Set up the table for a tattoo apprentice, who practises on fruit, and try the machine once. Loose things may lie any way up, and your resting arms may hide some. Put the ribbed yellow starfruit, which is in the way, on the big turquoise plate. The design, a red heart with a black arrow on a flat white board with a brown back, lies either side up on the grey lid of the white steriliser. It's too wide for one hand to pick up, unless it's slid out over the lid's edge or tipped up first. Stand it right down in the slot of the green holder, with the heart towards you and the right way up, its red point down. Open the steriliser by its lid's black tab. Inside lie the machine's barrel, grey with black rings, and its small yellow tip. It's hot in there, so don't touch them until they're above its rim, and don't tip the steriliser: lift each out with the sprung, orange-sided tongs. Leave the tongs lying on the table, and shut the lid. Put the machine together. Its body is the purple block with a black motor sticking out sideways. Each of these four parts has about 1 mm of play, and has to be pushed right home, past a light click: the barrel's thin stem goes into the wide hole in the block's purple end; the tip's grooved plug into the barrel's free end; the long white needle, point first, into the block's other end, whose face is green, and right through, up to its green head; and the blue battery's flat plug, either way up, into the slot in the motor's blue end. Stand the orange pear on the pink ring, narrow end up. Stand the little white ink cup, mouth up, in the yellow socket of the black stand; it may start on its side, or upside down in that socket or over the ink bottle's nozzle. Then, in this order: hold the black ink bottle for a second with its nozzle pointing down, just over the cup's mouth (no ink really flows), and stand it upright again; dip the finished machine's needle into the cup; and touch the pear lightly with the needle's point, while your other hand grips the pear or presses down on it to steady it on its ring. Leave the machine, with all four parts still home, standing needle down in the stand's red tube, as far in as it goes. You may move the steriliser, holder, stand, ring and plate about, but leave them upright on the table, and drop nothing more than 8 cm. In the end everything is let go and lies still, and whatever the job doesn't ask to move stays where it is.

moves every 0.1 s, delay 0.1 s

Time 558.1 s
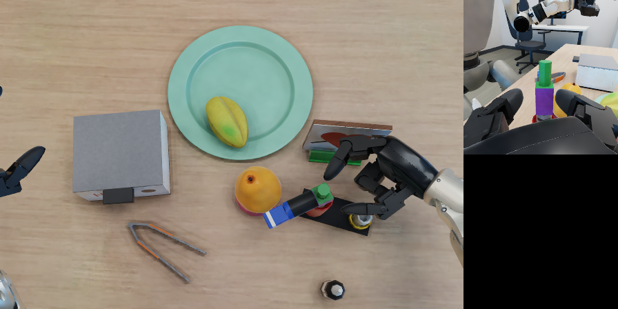C574 R529652278410515459459500591039e571621231 L436618291565535567450454573064e445634215

R542456506526538503509
R541449517527542499508
R543449526523544492513
R543451530519545489512
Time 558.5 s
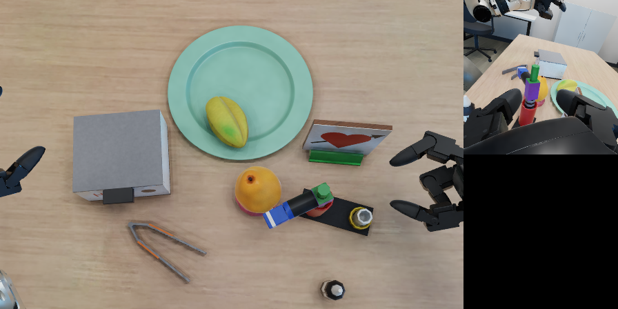C574 R549639281404523512506476597042e582611216 L436618291565535567450454573064e445634215

R545453532515546486515
R547455532514547486513
R530469521509530492510
R514484510505514497508
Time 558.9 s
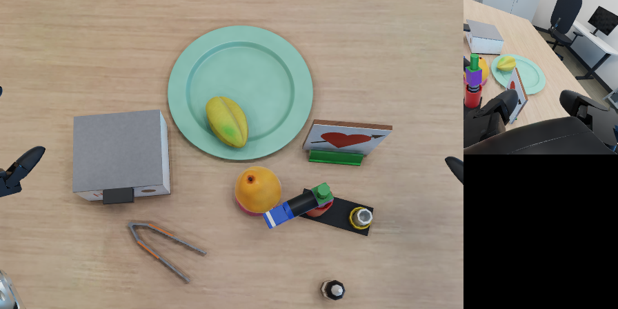C574 R567624291429533563547456576051e585598213 L436618291565535567450454573064e445634215

R505495503502504499507
R504497502501502499506
R503497501501501499506
R502496501501501499505
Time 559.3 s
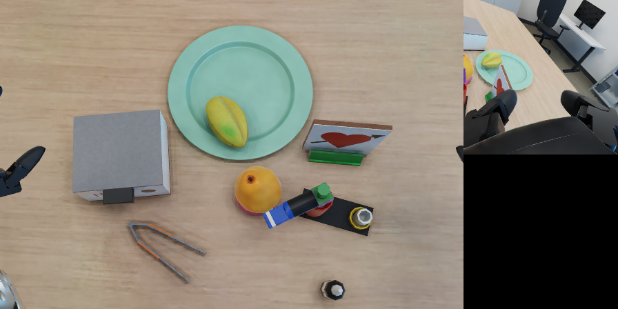C574 R569622293435532568552454572053e585597213 L436618291565535567450454573064e445634215

R502497501501501499505
R501498501501500500505
R501500500500500500505
R500500500500500500505
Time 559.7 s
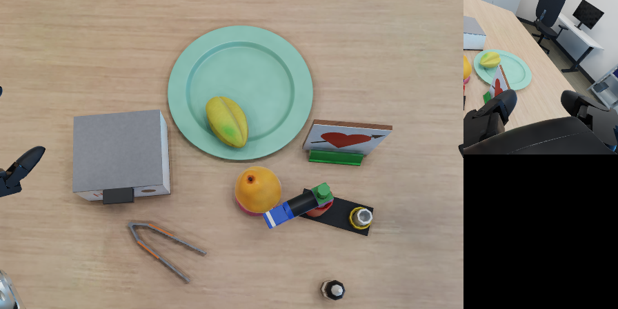C574 R570622293435532569552453571053e585596213 L436618291565535567450454573064e445634215

R500499500500500500505
R500500500500500500505
R500500500500500500505
R500500500500500500505
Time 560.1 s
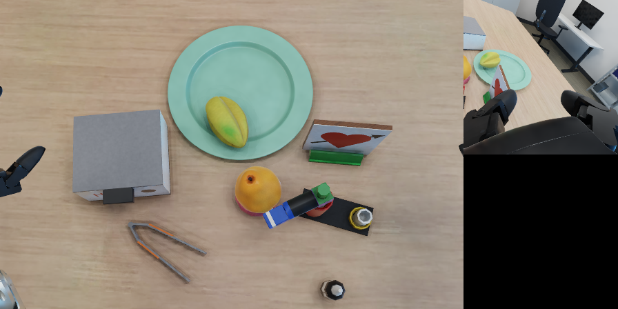C574 R570622293435532569552453571053e585596213 L436618291565535567450454573064e445634215

R500500500500500500505
R500500500500500500505
R500500500500500500505
R500500500500500500505
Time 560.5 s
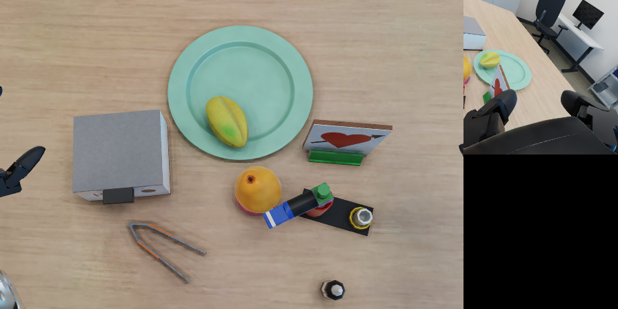C574 R570622293435532569552453571053e585596213 L436618291565535567450454573064e445634215

R500500500500500500505
R500500500500500500505
R500500500500500500505
R500500500500500500505
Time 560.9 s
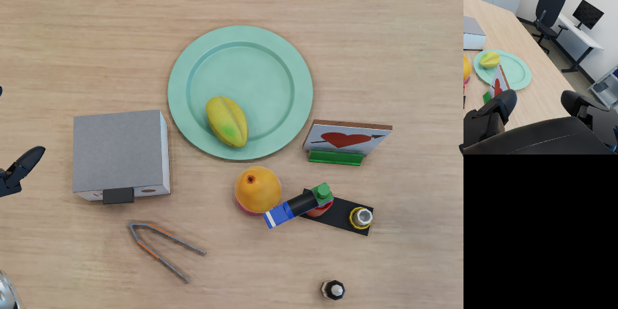C574 R570622293435532569552453571053e585596213 L436618291565535567450454573064e445634215

R500500500500500500505
R500500500500500500505
done
